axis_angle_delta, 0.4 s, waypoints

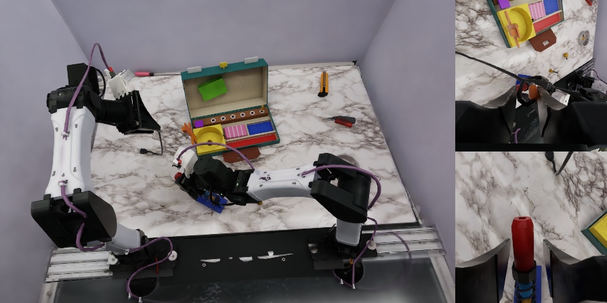R 212 165 92, 42 77 -48, 88 -47 1, 48. L 312 240 259, 40 -63 -67, -17 -77 62, 29. Camera -127 40 890, 48 -1 -88, -5 -100 -2

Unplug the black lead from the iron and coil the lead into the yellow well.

right position: -2.1 -4.2 1.2; rotation: -0.82 0.57 -0.02 12.3; gripper: 4.8
left position: 2.7 -0.9 5.5; rotation: 0.30 -0.94 0.15 18.6; gripper: 0.0
